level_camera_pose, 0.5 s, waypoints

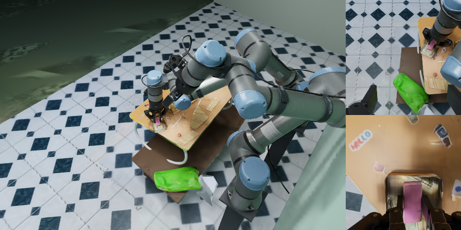R -86 1048 949, 0 100 0, 94 0 34, 27. L 1 658 701, -37 88 31, 63 -1 78, 88. Camera 1073, 0 73 69, 100 0 0
R479762487500600500594500534027 L500664425463588531563499578088

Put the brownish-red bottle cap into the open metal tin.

R482755485500600500593500536032
